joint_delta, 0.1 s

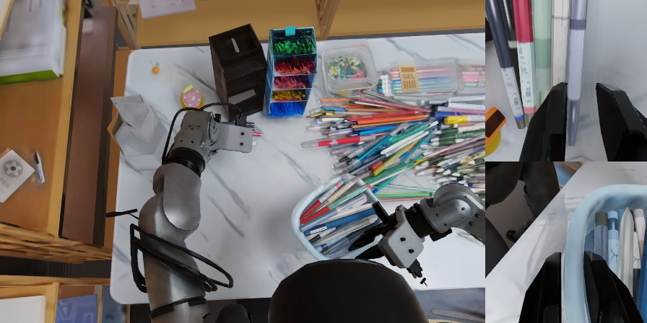R joints -55 -85 69 -8 33 -39 64, 151 -115 111, -33 70 -63, 83 54 17, 13. L joints -96 32 -121 58 -44 3 -50, 390 145 19, 18 -7 -98, -98 12 -18, 19. Camera 104 85 749, 32 0 -95, -2 -100 0

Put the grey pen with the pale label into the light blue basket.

R500500500500500500500491 L511496501499499500501499
